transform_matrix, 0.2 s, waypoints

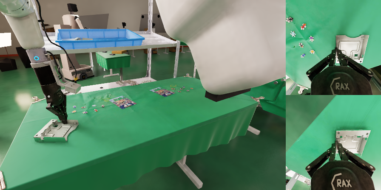R 245 -502 18, -1 -2 -100, -80 59 0, 2. L 289 431 18, -5 -11 -99, -87 49 -1, 2. Camera -345 385 381, 81 -43 -40, -47 -88 0
right matrix: -0.593 -0.805 -0.014 0.245 -0.805 0.594 -0.019 -0.502 0.024 0.000 -1.000 0.018; gripper: 0.002
left matrix: -0.490 -0.871 -0.048 0.289 -0.864 0.492 -0.112 0.431 0.121 -0.014 -0.993 0.018; gripper: 0.002

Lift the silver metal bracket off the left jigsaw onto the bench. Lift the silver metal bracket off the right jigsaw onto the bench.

right matrix: -0.590 -0.807 -0.017 0.245 -0.807 0.591 -0.022 -0.503 0.028 0.000 -1.000 0.016; gripper: 0.000
left matrix: -0.489 -0.871 -0.051 0.289 -0.864 0.492 -0.111 0.432 0.122 -0.011 -0.992 0.018; gripper: 0.000
